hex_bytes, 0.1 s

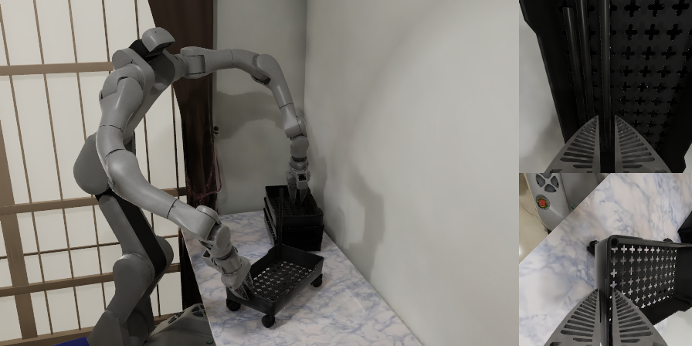R -39 959 1478, 28 86 42, 49 -51 71, 18. L 167 911 2145, 2 94 35, -99 7 -12, 22. Camera 1061, 0 34 94, 100 0 0

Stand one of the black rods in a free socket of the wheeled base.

800800800800800800E088088058057C780B80ACF3
